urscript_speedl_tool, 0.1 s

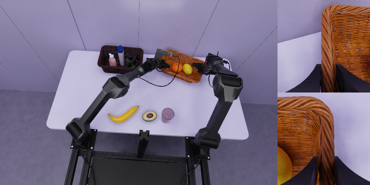R 442 893 641, 11 92 37, 90 6 -43, 20. L 174 893 719, 36 66 66, 90 -6 -43, 20. Camera 953, 2 88 47, 100 -2 0

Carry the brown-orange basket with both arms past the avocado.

speedl(in_tool([0.000, 0.000, 0.000, 0.00, 0.00, 0.00]), a=5) # right
rq_move(255) # right
speedl(in_tool([0.001, 0.005, 0.001, 0.01, -0.04, -0.04]), a=5) # left
rq_move(255) # left
